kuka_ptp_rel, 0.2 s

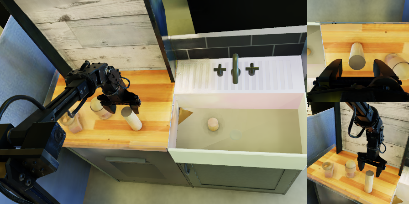R joints 5 12 24 3 52 1, 302 28 197, 1 1 -100, -4 100 1, 55. Camera 7 -250 803, 44 29 -85, 16 -96 -24

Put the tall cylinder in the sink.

PTP_REL {A1 0.07, A2 0.04, A3 0.02, A4 0.00, A5 0.00, A6 0.08}
GRIP(55.7)
